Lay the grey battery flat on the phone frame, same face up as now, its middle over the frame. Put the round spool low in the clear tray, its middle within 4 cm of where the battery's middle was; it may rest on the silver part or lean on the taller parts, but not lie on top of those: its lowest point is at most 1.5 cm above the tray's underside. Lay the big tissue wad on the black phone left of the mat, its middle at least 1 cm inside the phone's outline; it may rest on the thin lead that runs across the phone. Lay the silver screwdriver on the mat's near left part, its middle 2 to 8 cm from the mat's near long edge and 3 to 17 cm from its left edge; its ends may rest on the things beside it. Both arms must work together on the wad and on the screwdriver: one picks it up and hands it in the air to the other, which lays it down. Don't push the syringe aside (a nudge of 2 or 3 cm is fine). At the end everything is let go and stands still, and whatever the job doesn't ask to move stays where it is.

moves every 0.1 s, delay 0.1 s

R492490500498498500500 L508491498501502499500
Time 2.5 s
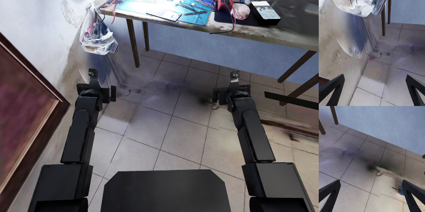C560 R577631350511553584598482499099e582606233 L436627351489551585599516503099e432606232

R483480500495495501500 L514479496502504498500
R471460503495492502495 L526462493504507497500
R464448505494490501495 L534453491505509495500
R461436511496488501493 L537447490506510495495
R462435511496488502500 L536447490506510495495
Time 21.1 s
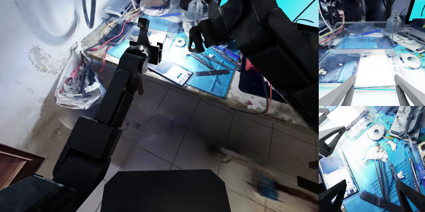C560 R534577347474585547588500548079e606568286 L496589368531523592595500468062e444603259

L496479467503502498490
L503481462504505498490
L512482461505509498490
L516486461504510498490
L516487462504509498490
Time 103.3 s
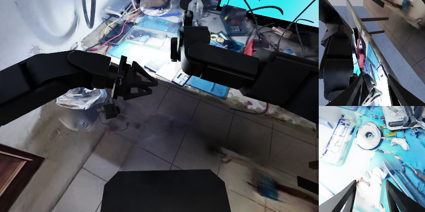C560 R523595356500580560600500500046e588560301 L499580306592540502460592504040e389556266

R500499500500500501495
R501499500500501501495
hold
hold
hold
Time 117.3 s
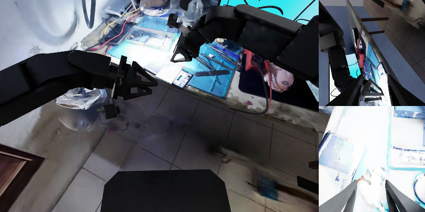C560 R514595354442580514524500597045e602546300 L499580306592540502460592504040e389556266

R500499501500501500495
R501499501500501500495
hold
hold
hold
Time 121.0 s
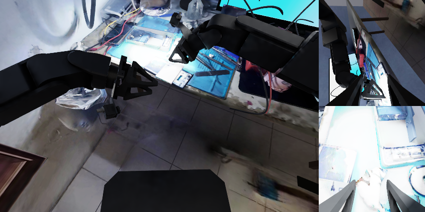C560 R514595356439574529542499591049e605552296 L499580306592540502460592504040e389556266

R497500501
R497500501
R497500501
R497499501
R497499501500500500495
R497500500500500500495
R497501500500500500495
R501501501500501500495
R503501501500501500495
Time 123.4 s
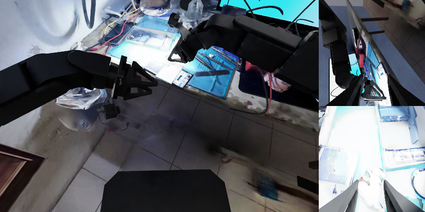C560 R513595355439574528541499591040e605552296 L499580306592540502460592504040e389556266

R513501498
R511501499
R508500499
R507500499499500500500
R507500499
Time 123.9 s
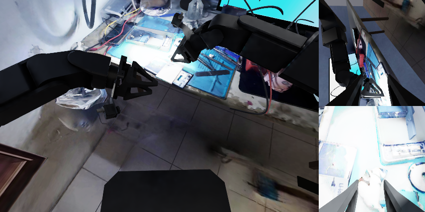C560 R516595355440575528541499591040e607551295 L499580306592540502460592504040e389556266

R506500500
R505500500499500500519
R505500500499500500519
R503500501500500500511
hold
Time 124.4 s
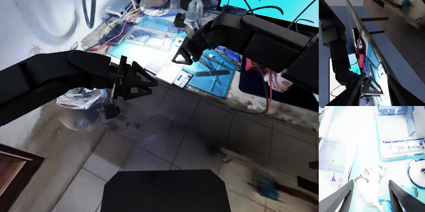C560 R517595354440575527541500591057e607551295 L499580306592540502460592504040e389556266

hold
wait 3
R500500501499502499500
R499500501499503499500
R498500501499504498500
R496500500499505498500
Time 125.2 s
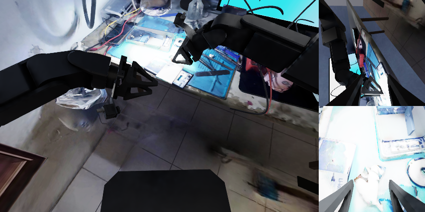C560 R518595355442576528544500590057e607551295 L499580306592540502460592504040e389556266

R496500499499503498500
R495499498
R495499498
R494500497
R495500497
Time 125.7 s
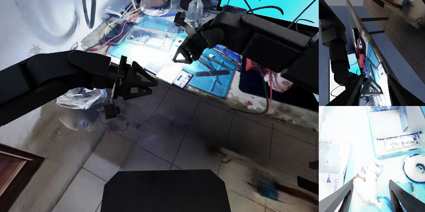C560 R518595356445578530547500588057e607551295 L499580306592540502460592504040e389556266

R494500497
R495499498500500501495
R495499498500500501495
R496500498500499500495
R498500499500499500495
R499500499501500500495
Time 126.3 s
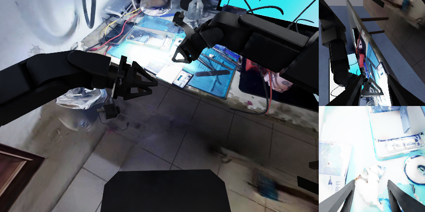C560 R517595356445578530547500588049e607551295 L499580306592540502460592504040e389556266

hold
hold
R502502500
R502502500
R502502500
R502502500
R501502500
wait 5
R500500500499500500514
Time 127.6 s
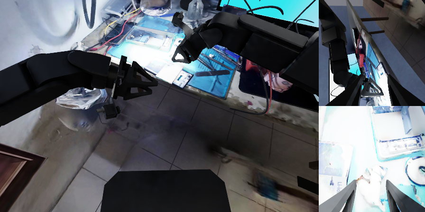C560 R517595355445578530547499588047e607551295 L499580306592540502460592504040e389556266

R501500500499500500514
R501500501500500501508
hold
hold
hold
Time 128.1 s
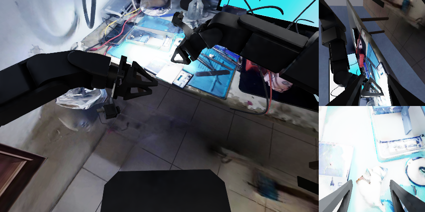C560 R517595355444577530547499588059e607552295 L499580306592540502460592504040e389556266

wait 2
R499500501500502500500
R499500501500503500500
R497499500500504501500
R497499501500507501500
R496501499500505500500
R495501498
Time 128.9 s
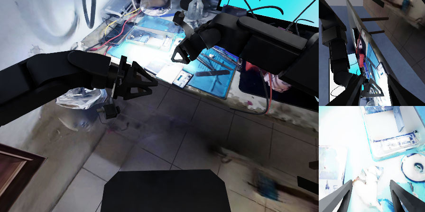C560 R517595357447577534555500584060e607552295 L499580306592540502460592504040e389556266

R496501498
R496502498
R496502498
R496502498
R496501498
R496501498
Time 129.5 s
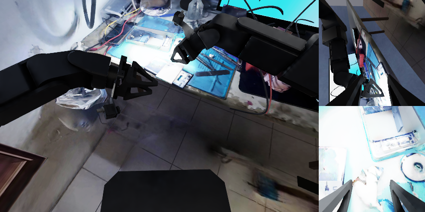C560 R517595357447577535555500584060e606553295 L499580306592540502460592504040e389556266

R496501498
R497501498
R497501498
R498501498
R497501498
R497501498
R498501499
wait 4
R500500500
R499500500
R498499499
R498500499
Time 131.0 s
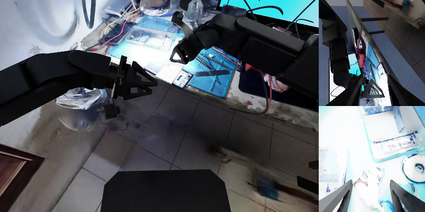C560 R516595357447577535555500583060e606553295 L499580306592540502460592504040e389556266

R497499499
R498500499
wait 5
R500500500500500500495
R500500500500500500495
R500500499500500500495
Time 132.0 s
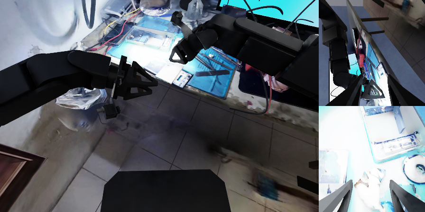C560 R516595356447577535555500583056e605553295 L499580306592540502460592504040e389556266

R500500499500500500495
R500500499500500500495
R501500500500500500495
R501500501500500500495
R502500501500500500495
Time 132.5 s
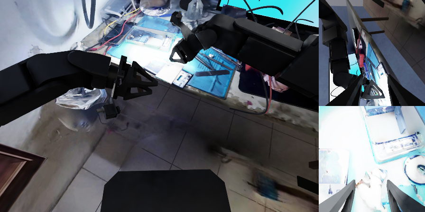C560 R515595356447577535555500583047e605553295 L499580306592540502460592504040e389556266

hold
R502500501
R502500501
R502500502
R502500501
R502500501
R502500501
R502500501
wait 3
R500499501
R500498501
R501496501
R501495501
R500494501
R499494501
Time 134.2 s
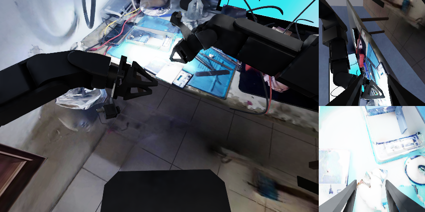C560 R515595356447577535555500584046e605553295 L499580306592540502460592504040e389556266

R499493501
R499493501
R499493501
R498493501
R498493501
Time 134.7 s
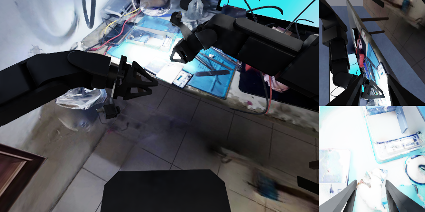C560 R515595356447578534555501584046e605553295 L499580306592540502460592504040e389556266

R498494502
R499496502
R500496502
R500497502
R499497502
R500497502
R501498501
hold
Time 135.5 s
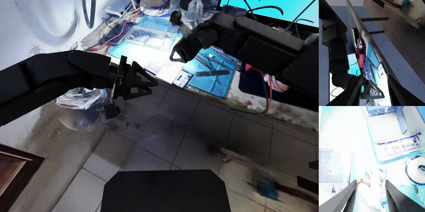C560 R515594356447578534555500584045e605553295 L499580306592540502460592504040e389556266

hold
hold
R500500500501500500514
R500500500500500500514
R500501500500500500508
hold
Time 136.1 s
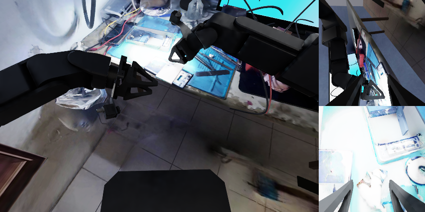C560 R515594355447577534554500584058e605553295 L499580306592540502460592504040e389556266

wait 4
R502501500500498501500
R503501499501495502500
R508502501502492503500
R513502502502490504500
R516502505502491504500
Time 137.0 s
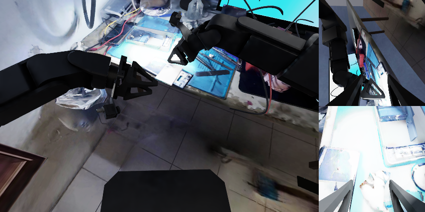C560 R514594353437573528541500591058e607552295 L499580306592540502460592504040e389556266

R515502505502490504500
R513503505502493502496
R512504507501497501500
R508504503
R506505503
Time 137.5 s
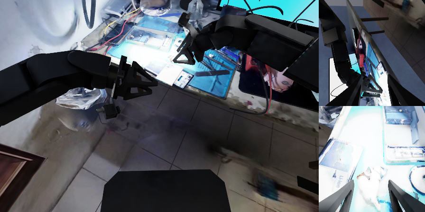C560 R517594354430568522530500595054e608551294 L499580306592540502460592504040e389556266

R504504501
R504505501
R504505501
R504505500
R503504499
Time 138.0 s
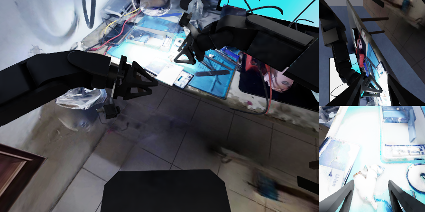C560 R518594355430568522531500595054e608551294 L499580306592540502460592504040e389556266

R502504499
R503503499
R502502500
R502501500
hold
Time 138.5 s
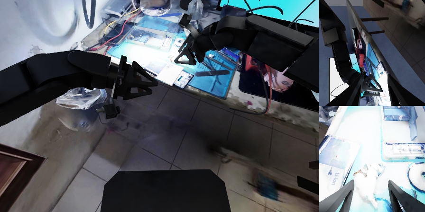C560 R518595355430568522530500595054e609551294 L499580306592540502460592504040e389556266

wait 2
R501501500
R500501500500500499495
R500501500500500499495
R500501500500500500495
R500501500500500500495
R500501500500500500495
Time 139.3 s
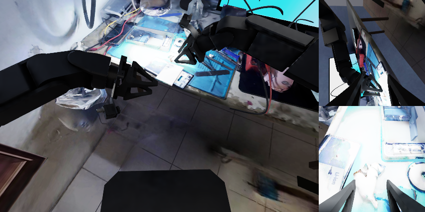C560 R518595355431569522530500595046e609551294 L499580306592540502460592504040e389556266

R500501500500500500495
R500501500500500500495
R500501500500500500495
R500501500500500500495
hold
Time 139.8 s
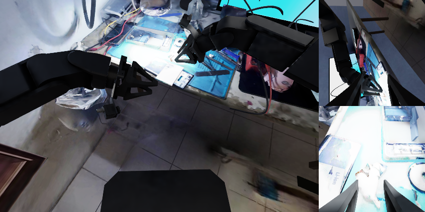C560 R518595354430568522529500596038e609551294 L499580306592540502460592504040e389556266

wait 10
R500500500
R500499501
R500497501
R500496500
R500495500
R499494500
R499494500
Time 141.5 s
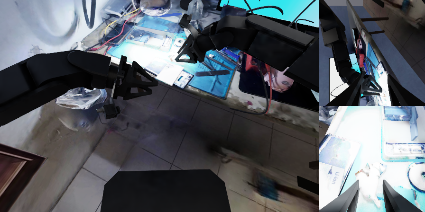C560 R518595355431569522530499595037e609550294 L499580306592540502460592504040e389556266

R499495500
R499495500
R499495499
R499495500
R499495500
R498496500
R498497499
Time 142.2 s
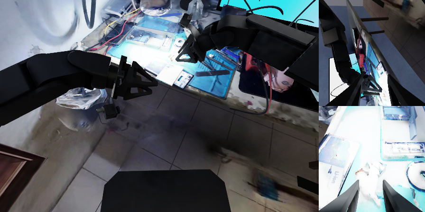C560 R519595355431569522530500595037e609550294 L499580306592540502460592504040e389556266

R498498499
R499498499
R499498499
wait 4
R500501500
R500502500
R500503500
R499505500
R499506500
R499507499
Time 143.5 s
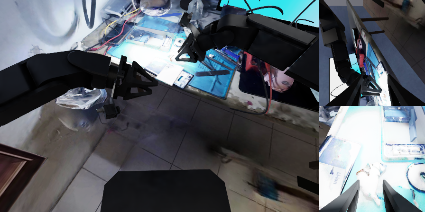C560 R518594354431569522530500596037e609550294 L499580306592540502460592504040e389556266

R499507499
R499507499
R499507499
R499507499
R500505499
R500504499
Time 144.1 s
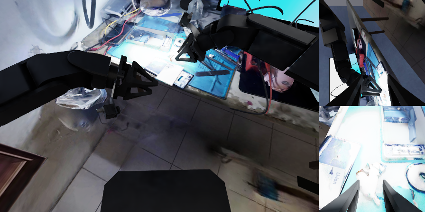C560 R518594355431569522530499595037e609550294 L499580306592540502460592504040e389556266

R500504500
R500504500
R501504499
R500503498
R500502498
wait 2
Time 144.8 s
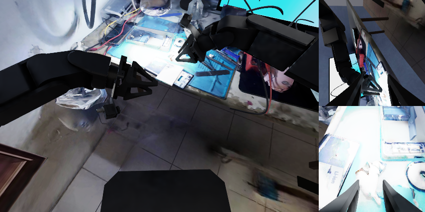C560 R519595355431569522530499595037e609551294 L499580306592540502460592504040e389556266

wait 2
R499500499
R499500499500500500510
R499499498500500500510
R498499498500502500510
R496499497500505501505
R494499496500506501500
R495500495500507501500
